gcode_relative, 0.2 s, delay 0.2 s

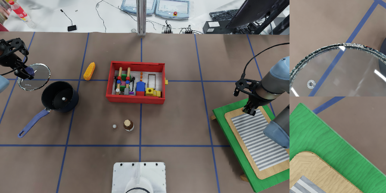R 367 -524 155, -13 -22 -97, 86 -51 0, 20. L 563 582 154, 0 1 -100, -82 -57 0, 63. Camera 188 -20 788, 36 -1 -93, 0 -100 1

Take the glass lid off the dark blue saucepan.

T1 G91 G1 X0.0 Y0.0 Z0.0 A0.0 B0.0 C0.0 S0.2
T2 G91 G1 X14.3 Y29.8 Z-28.6 A-0.4 B0.1 C-3.3 S22.9
